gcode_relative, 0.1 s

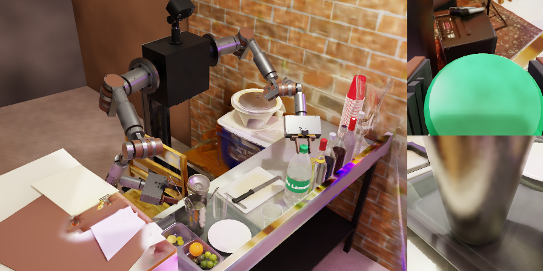R 504 -397 92, 76 60 -23, 62 -79 1, 72. L 851 -7 313, 58 -61 -54, -72 -69 1, 38. Base. Camera 1505 -1217 1283, -59 58 -56, 70 71 0

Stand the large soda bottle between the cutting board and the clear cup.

T2 G91 G1 X-0.7 Y-1.7 Z0.8 A0.1 B-0.3 C0.0 S0.0
